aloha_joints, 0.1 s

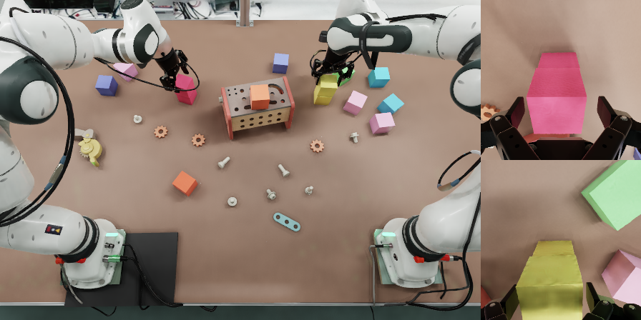R joints -1 37 23 -96 -8 117 29, 578 -310 94, -24 1 -97, -9 -100 1, 80. L joints -10 30 -13 -107 -9 137 -84, 582 255 98, -7 -23 -97, 94 -34 1, 88. Camera -87 27 1040, 35 0 -94, 0 -100 0
[-0.167, 0.515, -0.233, -1.874, -0.165, 2.386, -1.467, 1.00, -0.019, 0.640, 0.397, -1.667, -0.147, 2.036, 0.506, 0.91]

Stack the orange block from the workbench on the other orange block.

[-0.187, 0.441, -0.241, -1.814, -0.138, 2.264, -1.469, 1.00, -0.021, 0.638, 0.399, -1.669, -0.142, 2.036, 0.504, 0.90]
